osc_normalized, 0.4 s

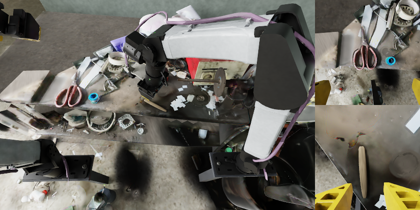R 258 0 85, 15 10 -98, 83 -55 7, 36. L 272 346 307, 45 -3 -89, -3 -100 2, 94. Camera -86 -7 547, 52 -2 -85, -2 -100 1

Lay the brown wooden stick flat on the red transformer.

[0.003, 0.000, -0.002, 0.000, 0.000, 0.000, 0.27, 0.000, 0.000, 0.000, 0.000, 0.000, 0.000, -1.00]
